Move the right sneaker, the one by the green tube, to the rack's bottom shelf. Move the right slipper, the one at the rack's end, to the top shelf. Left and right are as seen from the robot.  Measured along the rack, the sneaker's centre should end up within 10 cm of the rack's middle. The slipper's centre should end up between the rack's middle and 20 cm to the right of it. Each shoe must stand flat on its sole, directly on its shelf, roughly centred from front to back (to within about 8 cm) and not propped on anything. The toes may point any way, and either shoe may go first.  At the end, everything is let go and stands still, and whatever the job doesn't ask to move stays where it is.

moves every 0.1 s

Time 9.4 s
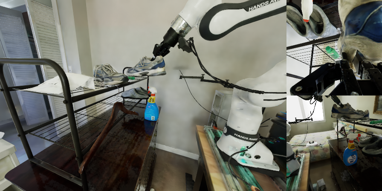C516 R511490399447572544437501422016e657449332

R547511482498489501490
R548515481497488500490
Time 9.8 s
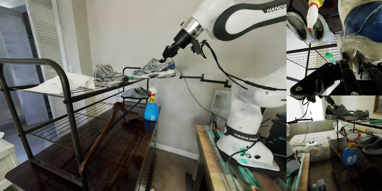C516 R521492397444573539444501417016e670455333

R537526483497487500490
R532536484496487499490
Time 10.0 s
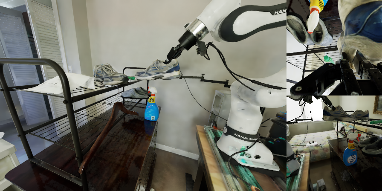C516 R527495395442574534450501414016e677461335

R529545486496486498490
R515549490496487498490
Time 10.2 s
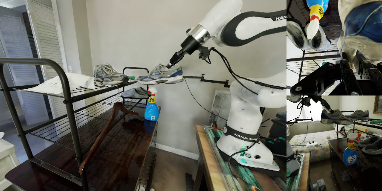C516 R530499395442575532453501412016e680463336

R501549494496489499490
R487548498497491500490
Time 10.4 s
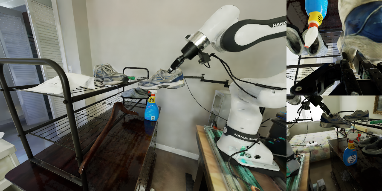C516 R532507395441576527458500409016e682464338

R485538498498493500490
R478536502498494500490
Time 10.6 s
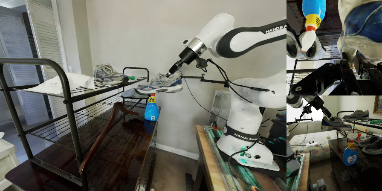C516 R530513395441576525461500408016e679461340

R472534504498495501490
R466536507498496501490
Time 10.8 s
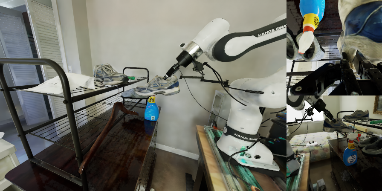C516 R528515396440576525462500408016e677458341

R471532505498496501490
R468532507499497501490
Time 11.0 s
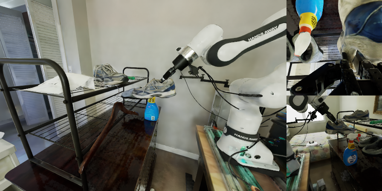C516 R523520397439576524462499407016e670453344

R465530509500497501490
R461529511500498502490
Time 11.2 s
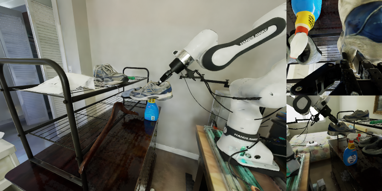C516 R518525399438575523463499407016e662447347

R467524510
R465524513500498501490
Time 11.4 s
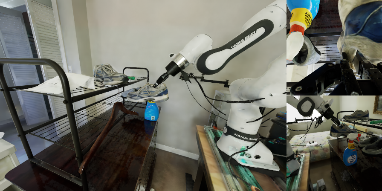C516 R513528400438575523464498407016e654443350

R462523515501499502490
R457523517501499503490
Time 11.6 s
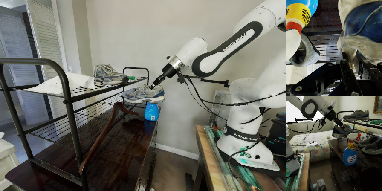C516 R509531402437574523464498407016e646440353

R465520513
R462519514501499502490
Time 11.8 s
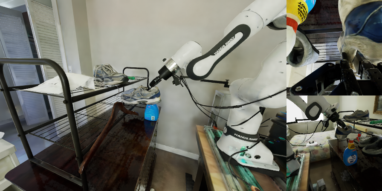C516 R503534404436573523464498407016e637438356

R459516514502499503490
R455514516502499504490
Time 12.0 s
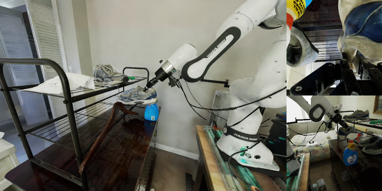C516 R498536407435572524464498407016e629437358

R462512512502499503490
R459512511501499503490
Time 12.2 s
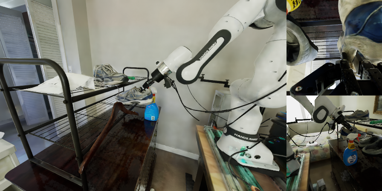C516 R493537409434571524464499407016e622437361

R459510509501500504490
R460507507501500504490
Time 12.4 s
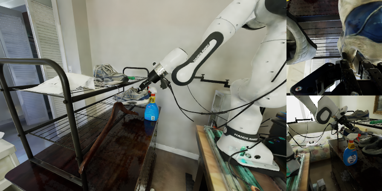C516 R487538411433570525464499407016e616438363

R463507506501500504490
R471506504501499503490
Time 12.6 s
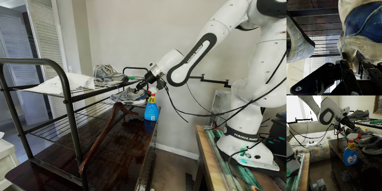C516 R482539412432569525464498407016e610439364

R478507504
R484508504
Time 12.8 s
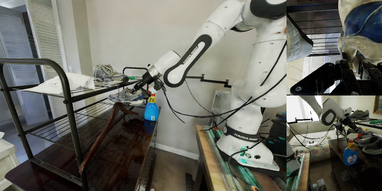C516 R479540412431568525464498407016e607439365

R487508503
R489508501
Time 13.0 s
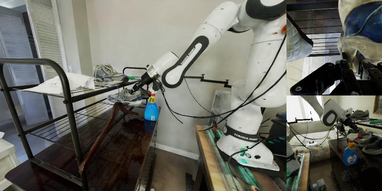C516 R477542414431568525464498407016e604440367

R490507500
R491506499
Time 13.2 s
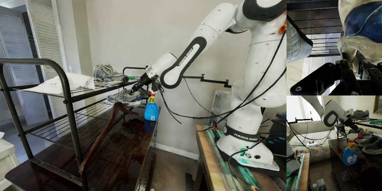C516 R476543414431568525464498407016e603441367

R492507498
R494507498
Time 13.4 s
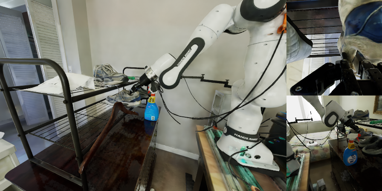C516 R475544415431568525464498407016e601441368

R496505496500500501518
R497503496500500501518
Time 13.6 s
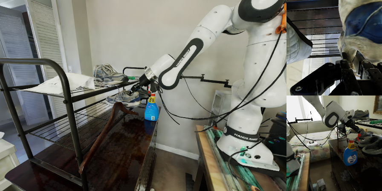C516 R474544415431568525464498407020e600442368

R498502495500500501518
R501505494500499500510
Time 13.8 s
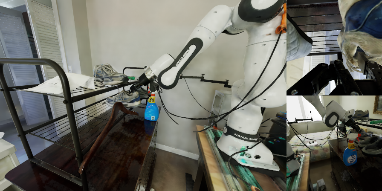C516 R473543416430567526464498407033e600442369

R503508493
R503509492
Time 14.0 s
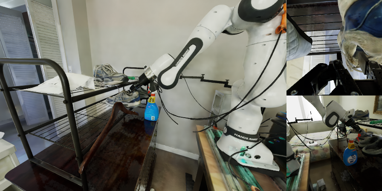C516 R473543416430567526464498407034e600442369

R504509493
R504507494
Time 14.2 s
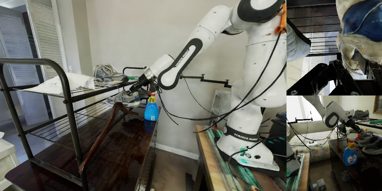C516 R473544415430567525464498407034e599442369

R504504496
R503501498
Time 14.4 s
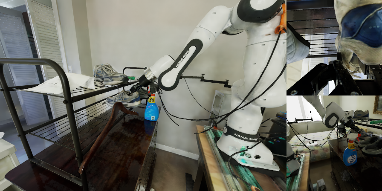C516 R473545414430567525465498406034e599442369

R502499500
R502499501
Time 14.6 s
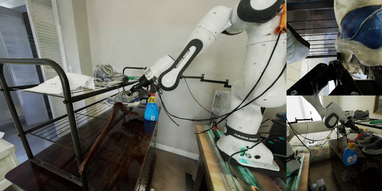C516 R473545414430567525465498406034e599442369

R501498501
R501498501
R501498501
R501498501
R501498501
hold
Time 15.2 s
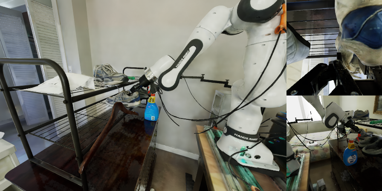C516 R474545414430567525465498407034e599442369

hold
hold
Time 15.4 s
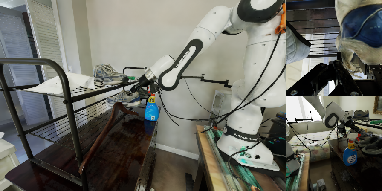C516 R474545414430567525465498407034e599442369

hold
hold
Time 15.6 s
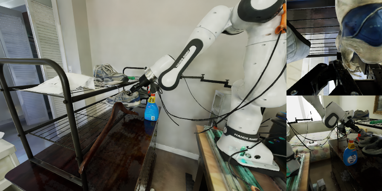C516 R474544414430567525465498407034e599442369

hold
R501501499
R517486494
R532471488
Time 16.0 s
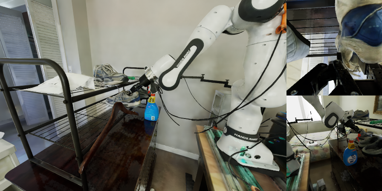C516 R474544414430567525465498406034e600442368

R547458483498501496500
R557450480496502493500
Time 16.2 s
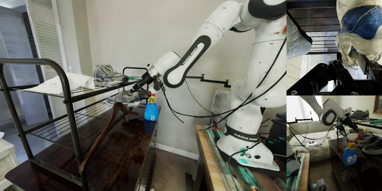C516 R480538412431568525466500406034e610439365

R558451488495502491500
R556455497495502492500
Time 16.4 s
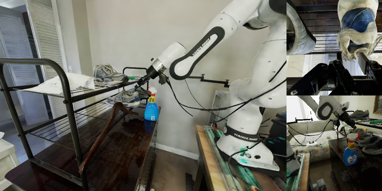C516 R486532411434571524466500406034e619437362

R550467511495502493500
R543477523497501493500
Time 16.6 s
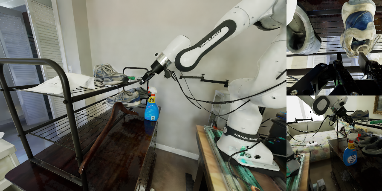C516 R495525413438575523464499407034e633438360

R531487523498500494500e529504496
R524492528499499495507e516503499
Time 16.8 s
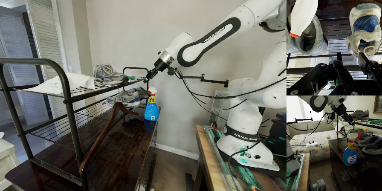C516 R501523417440577523464499407035e639439360

R519495532499499496507
R517495537499500496506
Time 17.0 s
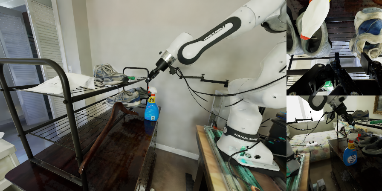C516 R505523421441578522464500407041e641439360

R515495543499501497500
R513495545499501497500
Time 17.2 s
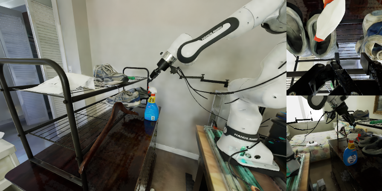C516 R508523427443579522464500407041e642439361

R512496547
R505496535
